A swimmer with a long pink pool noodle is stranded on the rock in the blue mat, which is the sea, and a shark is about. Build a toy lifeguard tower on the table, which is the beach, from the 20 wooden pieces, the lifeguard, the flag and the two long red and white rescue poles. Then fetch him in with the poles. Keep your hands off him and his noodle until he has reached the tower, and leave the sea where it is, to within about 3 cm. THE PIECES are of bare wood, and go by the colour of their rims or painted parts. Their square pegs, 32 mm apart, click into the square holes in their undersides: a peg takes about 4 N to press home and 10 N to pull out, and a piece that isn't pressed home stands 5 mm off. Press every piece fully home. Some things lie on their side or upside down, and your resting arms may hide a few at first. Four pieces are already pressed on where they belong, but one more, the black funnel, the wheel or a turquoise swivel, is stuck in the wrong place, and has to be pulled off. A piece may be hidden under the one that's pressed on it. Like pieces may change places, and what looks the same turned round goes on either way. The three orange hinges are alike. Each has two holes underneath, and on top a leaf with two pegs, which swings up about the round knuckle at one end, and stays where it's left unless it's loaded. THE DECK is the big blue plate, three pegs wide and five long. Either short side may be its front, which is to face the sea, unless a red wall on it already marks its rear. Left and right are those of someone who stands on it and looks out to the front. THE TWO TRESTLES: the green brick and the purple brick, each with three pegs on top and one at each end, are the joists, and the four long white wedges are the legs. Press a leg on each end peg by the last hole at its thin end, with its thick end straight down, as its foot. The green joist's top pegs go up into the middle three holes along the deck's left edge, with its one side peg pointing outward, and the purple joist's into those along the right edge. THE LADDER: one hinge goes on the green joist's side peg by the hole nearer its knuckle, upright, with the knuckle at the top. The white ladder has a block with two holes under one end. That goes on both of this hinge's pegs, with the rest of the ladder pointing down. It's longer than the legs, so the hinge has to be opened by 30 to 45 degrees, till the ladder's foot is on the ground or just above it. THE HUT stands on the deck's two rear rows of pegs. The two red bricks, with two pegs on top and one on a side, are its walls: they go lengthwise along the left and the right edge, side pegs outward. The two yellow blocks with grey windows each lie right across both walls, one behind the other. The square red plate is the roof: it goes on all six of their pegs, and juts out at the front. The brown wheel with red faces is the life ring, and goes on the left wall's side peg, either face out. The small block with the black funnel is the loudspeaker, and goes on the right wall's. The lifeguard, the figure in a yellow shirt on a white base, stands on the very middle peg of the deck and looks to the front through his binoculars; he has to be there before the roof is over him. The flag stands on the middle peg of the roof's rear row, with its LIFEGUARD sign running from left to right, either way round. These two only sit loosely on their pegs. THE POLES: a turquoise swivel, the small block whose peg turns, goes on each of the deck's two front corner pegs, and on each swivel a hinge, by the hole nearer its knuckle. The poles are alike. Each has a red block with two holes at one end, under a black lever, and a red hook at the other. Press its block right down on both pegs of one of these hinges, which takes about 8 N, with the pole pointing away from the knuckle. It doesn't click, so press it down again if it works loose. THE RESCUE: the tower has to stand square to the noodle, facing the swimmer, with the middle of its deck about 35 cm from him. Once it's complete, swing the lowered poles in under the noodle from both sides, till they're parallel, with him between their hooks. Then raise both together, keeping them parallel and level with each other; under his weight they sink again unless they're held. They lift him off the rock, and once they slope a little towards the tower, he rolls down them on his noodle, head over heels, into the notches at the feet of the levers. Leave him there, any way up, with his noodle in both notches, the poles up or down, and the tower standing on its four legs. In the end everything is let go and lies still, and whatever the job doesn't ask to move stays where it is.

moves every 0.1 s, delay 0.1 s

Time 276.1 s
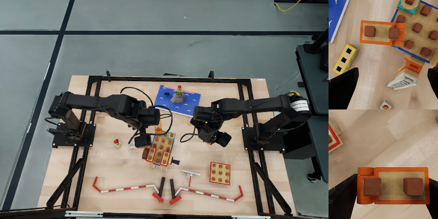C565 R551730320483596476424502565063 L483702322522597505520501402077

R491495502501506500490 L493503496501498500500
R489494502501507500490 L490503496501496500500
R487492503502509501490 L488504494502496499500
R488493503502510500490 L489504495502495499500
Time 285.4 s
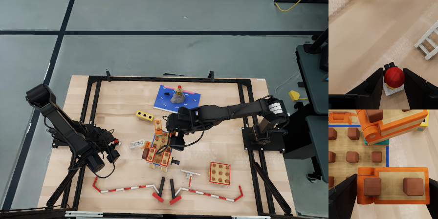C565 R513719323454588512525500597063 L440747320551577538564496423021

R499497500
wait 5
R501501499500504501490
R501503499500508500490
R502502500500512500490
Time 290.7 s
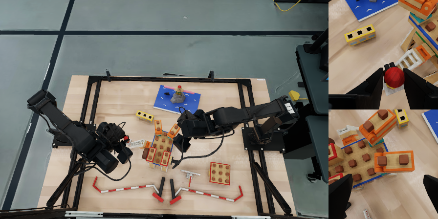C565 R520702317449583522559516579077 L461707313549577541569495428021

R500500500497501504500 L510490497
R500500500498501504500 L510490497500499500490
R499500501498501504500 L510490497
R500500500498501503500 L510490497500498500490
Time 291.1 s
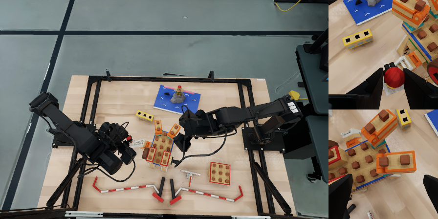C565 R520702317444581520559521578077 L465703311548577542570495429021

R500500501498501503500 L510490497
R500499500498501503500 L509491497
R500499500498500504500 L509492498500499499490
R500500500498500504500 L511493498
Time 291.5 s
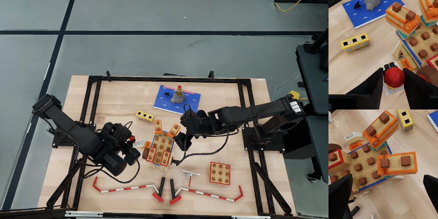C565 R520702318441579518559526577077 L469700310548577542571494430021

R500500501498501504500 L513493498500498500490
R500500501498501504500 L513492498
R501501500497501504500 L512492499
R500500501497501503500 L512493498500498500490
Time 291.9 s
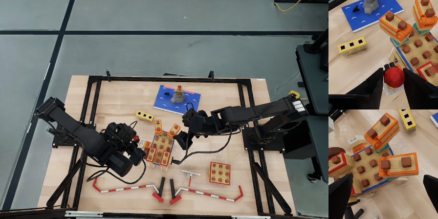C565 R520702318437576517558531575077 L474697309547577544573494431021

R500500501498501503500 L513493498
R500500501498500503500 L510494498
R501500500498500504500 L511495499499498499490
R501500500498501505500 L513497499
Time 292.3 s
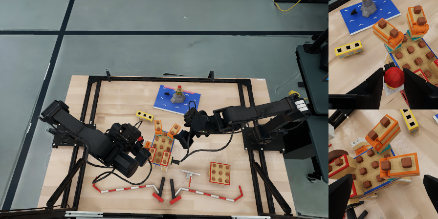C565 R520702318433573514556537574077 L479694308546577544574494433021

R501500501497501505500 L515497499500498500490
R501501501497501504500 L515498499
R501501501497500505500 L515497500500498500490
R501500501498501505500 L514497500
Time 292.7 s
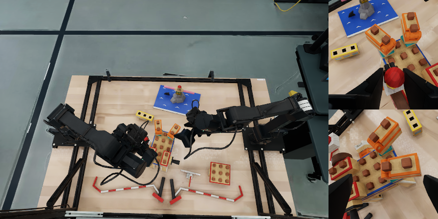C565 R520703319429569513555543572077 L484693308545577545575494435021

R501500501499501503500 L509498500
R502500501498501504500 L509501500500499500490
R503501502497500505500 L512502500500498500490
R503501502496500507500 L514503500
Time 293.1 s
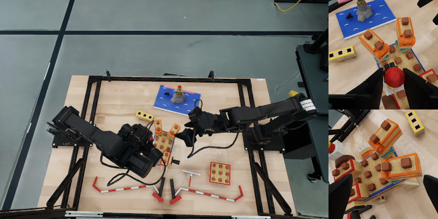C565 R521703319424564511552549570077 L490693308544577546577494436021

R503500502496501507500 L514502501500498499490
R502500501497501505500 L512502501
R503500501497500505500 L510504501500498500490
R504500502498500505500 L509507500
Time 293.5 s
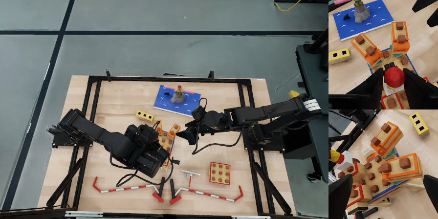C565 R522703320420559510549556567077 L494694308544577547578493438021

R503501502498501505500 L509508501
R503501502498501505500 L508507502500499500490
R503501501497500505500 L507506501
R503500501498500504500 L506506500
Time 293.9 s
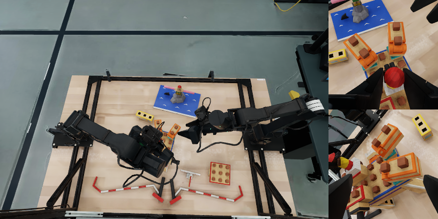C565 R523703320416553508545561565077 L497697308543577548579494439021

R502500500 L505504500500499499490
R501500501499500502500 L502505500
R502501501499500502500 L501506501
R502500501499500502500 L501506501
